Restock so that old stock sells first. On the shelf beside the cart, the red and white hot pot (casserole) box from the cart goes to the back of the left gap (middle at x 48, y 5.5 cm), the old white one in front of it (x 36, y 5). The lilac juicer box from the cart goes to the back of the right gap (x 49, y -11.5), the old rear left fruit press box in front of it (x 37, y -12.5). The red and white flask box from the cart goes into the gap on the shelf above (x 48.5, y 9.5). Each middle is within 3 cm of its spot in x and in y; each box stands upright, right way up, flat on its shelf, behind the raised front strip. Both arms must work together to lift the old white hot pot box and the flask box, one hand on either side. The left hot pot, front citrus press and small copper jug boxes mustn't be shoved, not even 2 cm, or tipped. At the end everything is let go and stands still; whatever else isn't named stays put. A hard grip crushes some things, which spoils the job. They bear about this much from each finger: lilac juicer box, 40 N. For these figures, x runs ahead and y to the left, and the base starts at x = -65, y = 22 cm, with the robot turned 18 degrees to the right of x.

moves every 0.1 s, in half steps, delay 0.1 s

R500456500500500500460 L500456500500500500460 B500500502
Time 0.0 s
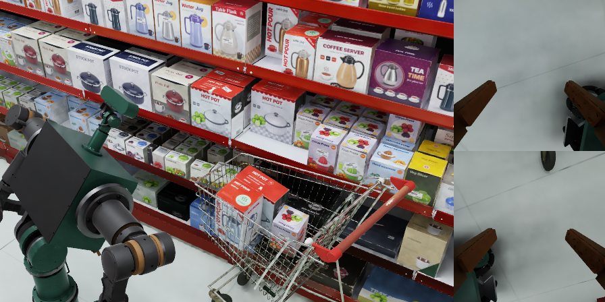C534 R485915501519598511561497421072e423810444 L346912658519597516561501421072e276803609 E500539

R502410497500500500460 L492410504502500501460
R503438500501498498460e509486462 L492442501502500501460
R504484498500498497460e517494475 L492488501500500500460
R504498495498498499460 L493500502500500500460
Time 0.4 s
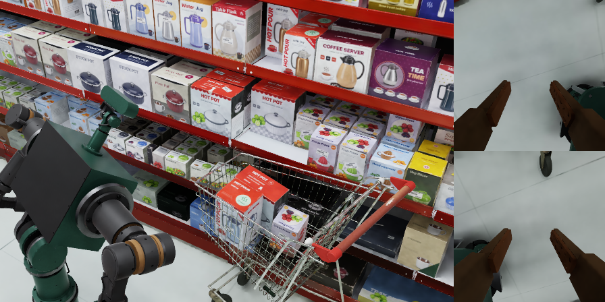C534 R485904502518598511561498421035e422808440 L346901658519597516562501421035e273801608 E500539

R502498497500500500472 L493500502502500501472
R502498497498500499483 L492502501502500501483
R502500497498498499495 L493502502502500501495
L496500502
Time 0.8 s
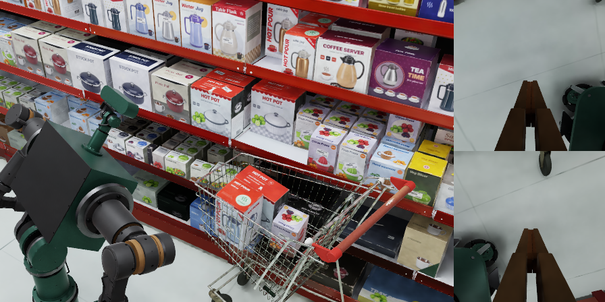C534 R485904501519598511561497421000e423808439 L346901658519597516562501421000e273801608 E500539

hold
hold
L495498506e494498508
L489490521500500497500e479492524
L480478543500498493500e460482542
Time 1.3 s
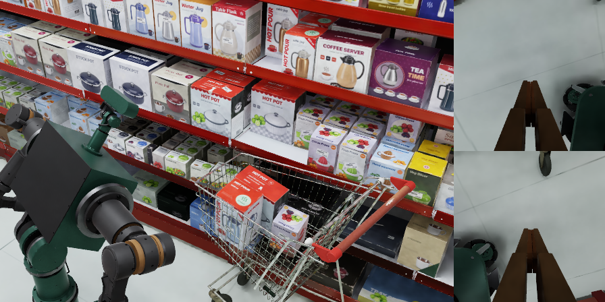C534 R485904501519598511561497421000e423808439 L345901659519597516561501421000e271800610 E500539

L477466563501498488500e446472560
L477452576501498486500e437462578
L488434584502498481500e433450597
L504416586500502477500e435438611
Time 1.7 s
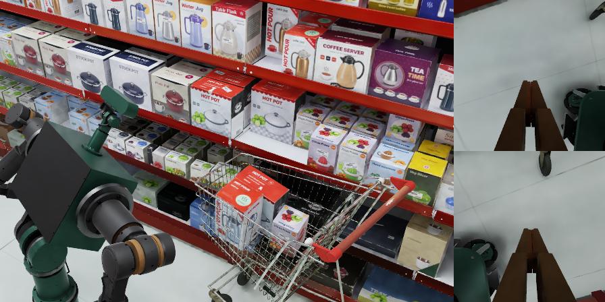C534 R485904501519598511561497421000e423808439 L341892672529594517563494423000e261793624 E500539

L523402578497504475500e445430621
L544390564494506475500e457422628
L563384543491510475500e472418632
L577382521488514473500e487416631
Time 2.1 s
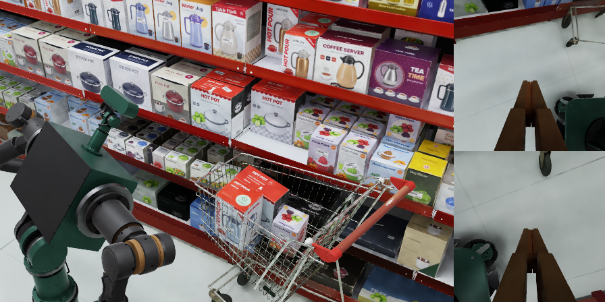C534 R485904501519598511561497421000e423808439 L348871687547587512559479422000e250779649 E500539

L584384496484516475500e502416625
L584390473481516478500e517422616
L579402457479516481500e526430604
L567416448478514486500e531440587
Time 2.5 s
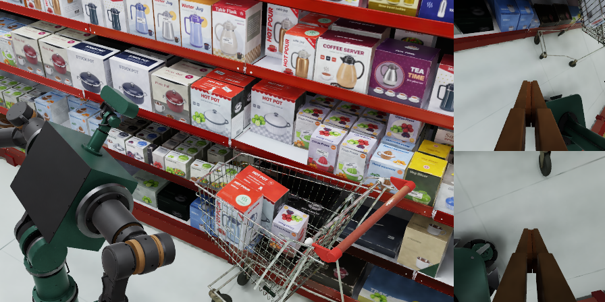C534 R485904501519598511561497421000e423808439 L366847685563577495545458421000e251762674 E500539

L556432450483512489500e532454570
L539452456488510493500e528466549
L521474473492506497500e516480528
L507490490e505492509
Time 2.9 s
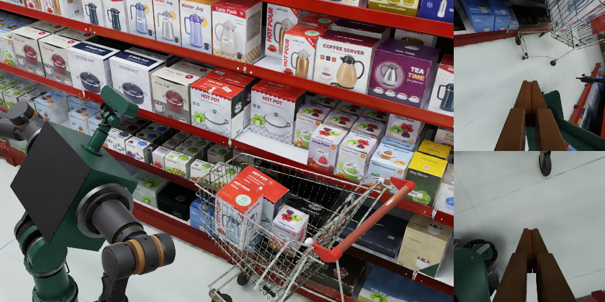C534 R485904501519598511561497421000e423808439 L377834676568571482536446424000e257753687 E500539

hold
hold
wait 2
L499500504502502501500e504494505
L499498514506504505500e511486519
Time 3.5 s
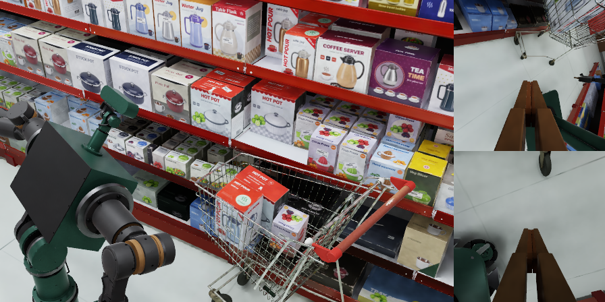C534 R485904501519598511561497421000e423808439 L378833676568571481535445424000e258752689 E500539

L501496528511508511500e523474533
L504492541518514516500e539464548
L512482550522516517500e552454557
L523470556525518520500e567448564
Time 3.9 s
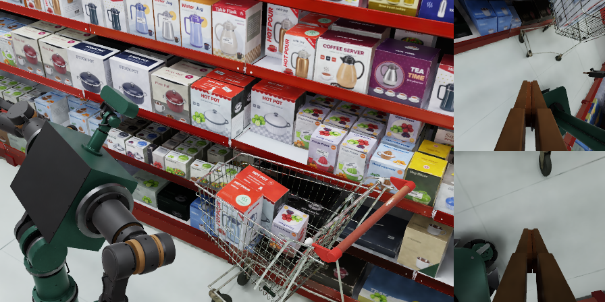C534 R485904501519598511561497421000e423808439 L378831681561577483534454418000e262747695 E500539

L536458555530520520500e583444569
L553444549533522520500e597440567
L566434533534522518500e611442563
L581420517533524513500e620442555
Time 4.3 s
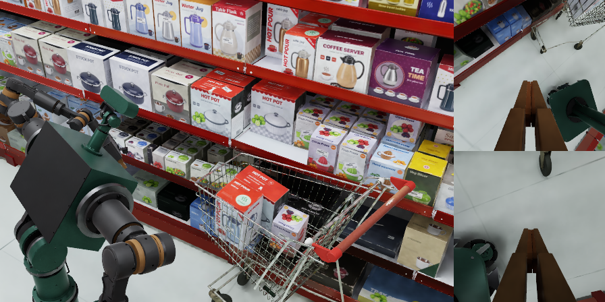C534 R485904501519598511561497421000e423808439 L386821694545589495527482405000e282734709 E500539

L591410500533524510500e628444543
L597408476531524506500e634452533
L594410451526524502500e634460520
L587410433523524500500e631466510
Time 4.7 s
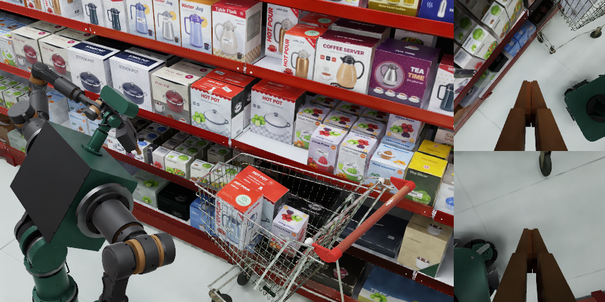C534 R485904501519598511561497421000e423808439 L404802693539592510511506401000e308723718 E500539

L577416420520524500500e627474499
L566424412517522498500e619480493
L551434411511520496500e604486487
L538444418508518496500e586490483
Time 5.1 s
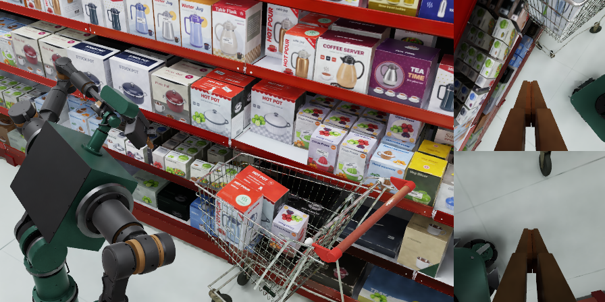C534 R485904501519598511561497421000e423808439 L419785677541589517496520402000e333717718 E500539

L525456431505514496500e571494484
L517468448504510498500e551496486
L509482469503506500500e530498490
L504494488e510500497
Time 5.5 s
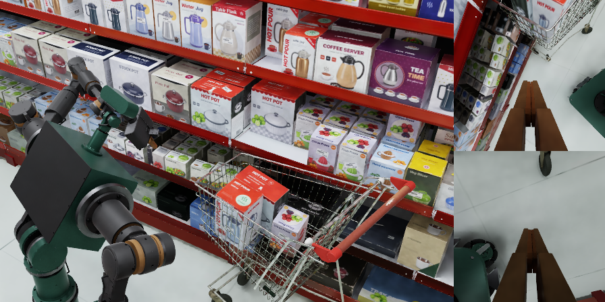C534 R485904501519598510561497421000e423808439 L424777664544588516488524404000e347716715 E500539

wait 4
R501500498e501500498
R508504496503504500500e505498494
R515510494506506499500e513496487
R521514489507508498500e520494480
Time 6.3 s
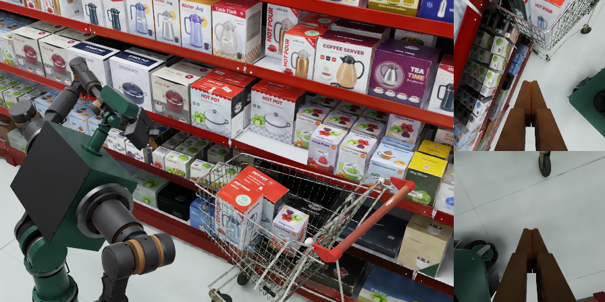C534 R486905501519597512560498420000e424808438 L424776664545588516487524404000e348716715 E500539

R531518483508510496500e525492474
R538520476511512496500e530490470
R546520467512514494500e535488464
R553520460514518495500e542484462
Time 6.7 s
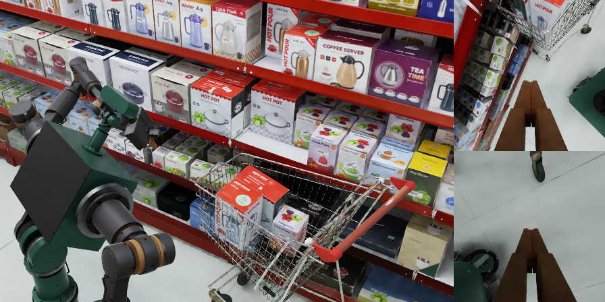C534 R493908497523596518553503415000e430806432 L424776664545588516487524404000e348716715 E500539

R559518452515520497500e547482458
R570512445516522495500e551476456
R580506435518524493500e553472455
R587498426519526495500e555468454
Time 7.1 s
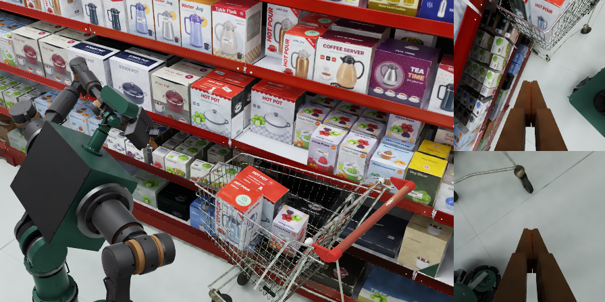C534 R507911488530592526538513409000e440802423 L424776664545588516487524404000e348716715 E500539

R596488418520526493500e557462453
R607474410522528491500e558458454
R614458401523528493500e558452454
R620442396526528490500e559448457
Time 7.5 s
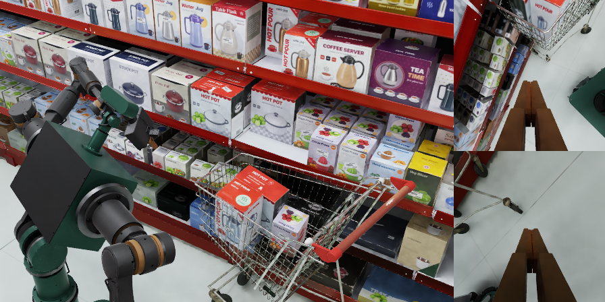C534 R525909474540585533521527406000e450795415 L424776664545588516487524404000e348716715 E500539

R629424392525530487500e556444460
R627410388525526487500e554442463
R630390390528524484500e551438466
R626374392526522482500e550436468
